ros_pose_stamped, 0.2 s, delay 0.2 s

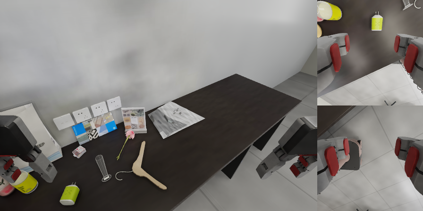R 345 -422 268, 3 0 -100, 2 -100 0, 106. L 329 433 266, -3 2 -100, -1 -100 -2, 106. Base. Camera 73 0 784, 79 0 -62, 0 -100 0
right_pose: {position: {x: 0.3452, y: -0.4221, z: 0.2679}, orientation: {x: 1.000, y: 0.008, z: 0.016, w: 0.000}}
right_gripper: {position: 0.1060}
left_pose: {position: {x: 0.3295, y: 0.4329, z: 0.2661}, orientation: {x: -1.000, y: 0.003, z: 0.017, w: 0.010}}
left_gripper: {position: 0.1060}
base: {forward: 0.0000, left: 0.0000, turn_left: 0.000}

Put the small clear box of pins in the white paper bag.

right_pose: {position: {x: 0.3452, y: -0.4221, z: 0.2679}, orientation: {x: 1.000, y: 0.007, z: 0.017, w: 0.001}}
left_pose: {position: {x: 0.3295, y: 0.4328, z: 0.2661}, orientation: {x: -1.000, y: 0.003, z: 0.017, w: 0.010}}
left_gripper: {position: 0.1051}
base: {forward: 0.0161, left: 0.0091, turn_left: -0.031}
